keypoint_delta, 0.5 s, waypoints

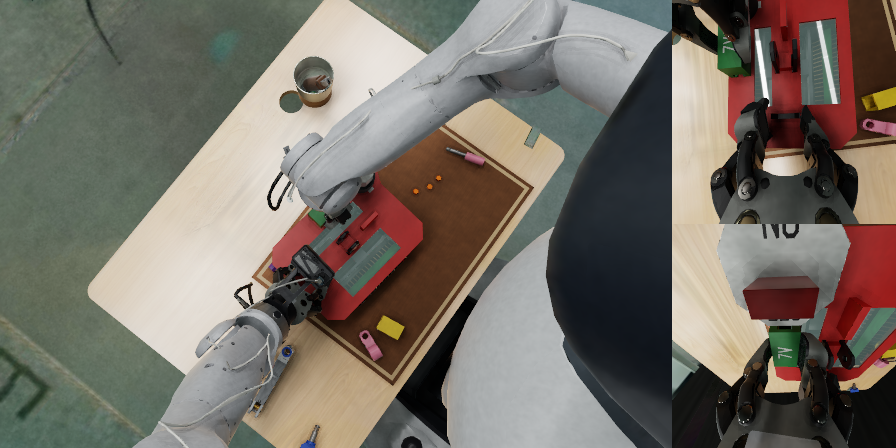R -15 1029 213, 2 100 2, 72 0 -70, 37. L -35 1030 91, 47 66 58, 71 11 -70, 39. Camera 1109, 0 98 17, 100 0 0

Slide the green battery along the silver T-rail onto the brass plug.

R514499515526500475474501526 L499501500473494527528502474
